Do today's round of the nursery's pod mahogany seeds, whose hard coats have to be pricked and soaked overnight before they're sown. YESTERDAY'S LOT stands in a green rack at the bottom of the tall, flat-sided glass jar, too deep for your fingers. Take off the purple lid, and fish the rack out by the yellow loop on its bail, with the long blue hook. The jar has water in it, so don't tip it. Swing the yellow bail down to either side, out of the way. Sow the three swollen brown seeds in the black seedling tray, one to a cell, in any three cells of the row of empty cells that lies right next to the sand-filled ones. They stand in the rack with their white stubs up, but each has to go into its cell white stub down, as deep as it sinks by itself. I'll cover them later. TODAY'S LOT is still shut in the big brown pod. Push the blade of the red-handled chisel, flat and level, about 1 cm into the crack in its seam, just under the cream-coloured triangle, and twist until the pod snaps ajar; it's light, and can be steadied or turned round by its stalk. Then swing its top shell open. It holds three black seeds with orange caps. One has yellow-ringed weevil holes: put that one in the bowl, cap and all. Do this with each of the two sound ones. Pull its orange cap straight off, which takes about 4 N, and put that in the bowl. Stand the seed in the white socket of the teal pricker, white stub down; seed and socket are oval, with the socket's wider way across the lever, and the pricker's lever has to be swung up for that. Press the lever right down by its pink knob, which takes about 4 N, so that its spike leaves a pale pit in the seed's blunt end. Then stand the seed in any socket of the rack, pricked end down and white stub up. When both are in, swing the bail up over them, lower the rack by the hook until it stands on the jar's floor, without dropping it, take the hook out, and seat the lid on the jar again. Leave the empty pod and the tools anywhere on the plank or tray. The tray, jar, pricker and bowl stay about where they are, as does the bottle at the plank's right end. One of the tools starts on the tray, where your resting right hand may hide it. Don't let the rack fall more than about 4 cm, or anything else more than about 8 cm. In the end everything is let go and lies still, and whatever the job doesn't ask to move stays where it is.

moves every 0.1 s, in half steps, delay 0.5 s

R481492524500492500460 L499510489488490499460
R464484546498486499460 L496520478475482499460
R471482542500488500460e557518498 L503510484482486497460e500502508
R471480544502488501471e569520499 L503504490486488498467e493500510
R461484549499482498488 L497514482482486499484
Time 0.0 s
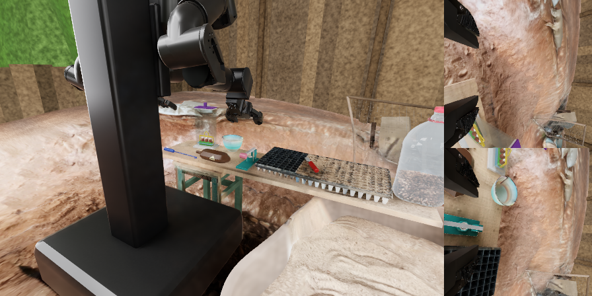C518 R532563513528559576593502464082e480491394 L430562608559557557569500428082e368513493

R453476561500482500495 L499514481480484498493
R455474562500482500500 L501512484480484498500
R457474563502482499500e549544539 L502510486480484496500e516512515
R458474561502482499500e550544544 L502510486480484496500e514510517
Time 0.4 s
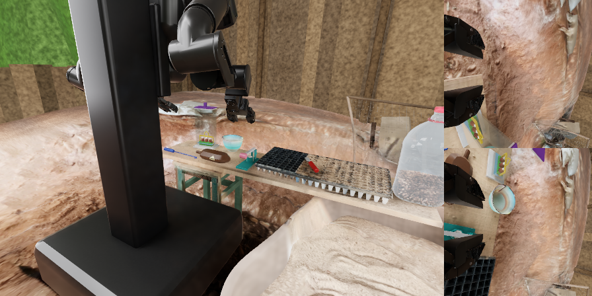C518 R526561520522560577596501471045e486494395 L429565605554564555576491436045e370515493

R456478558500482500500 L496512484480484498500
R455474562500482500500 L498512485480484498500
R456474560500482500500 L502510486480484496500
R456474560500482500500 L501510488482484497500e535514516
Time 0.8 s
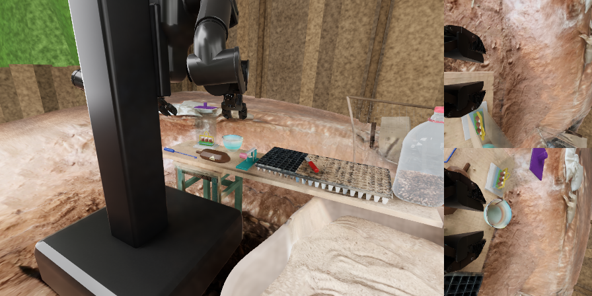C518 R517557532512561578599501484037e497503402 L429569600548573549583480449035e375517495

R453474561500482500500 L500514485480482498500e536512519
R454474559502482499500 L497516482478484498500
R454478559502482501500 L501514484480484496500
R454480558500482500500 L498514485480482496500
